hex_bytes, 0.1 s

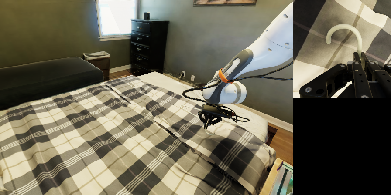R 372 567 629, -5 100 -5, -93 -2 38, 7. Camera 721, 2 52 86, 100 -4 0

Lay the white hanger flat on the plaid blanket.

89D86380A8027FD773FFF
